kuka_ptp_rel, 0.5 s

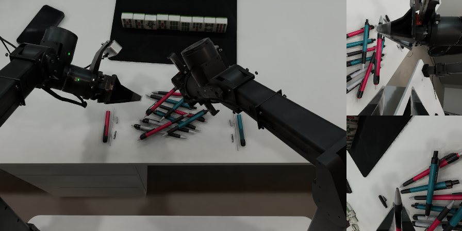R joints 36 107 78 -27 -4 82, 379 -16 98, 41 38 -83, -59 -59 -56, 9. L joints -11 102 73 -49 61 9, 318 88 163, -7 -88 -46, -40 -40 82, 31. Camera 0 1 850, 37 0 -93, 0 -100 0

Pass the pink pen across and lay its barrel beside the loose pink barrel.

R: PTP_REL {A1 1.83, A2 -10.16, A3 -19.86, A4 26.77, A5 -0.42, A6 3.52}
R: GRIP(0.0)
L: PTP_REL {A1 -1.29, A2 -0.08, A3 -1.19, A4 3.30, A5 -0.32, A6 -2.45}
L: GRIP(31.2)
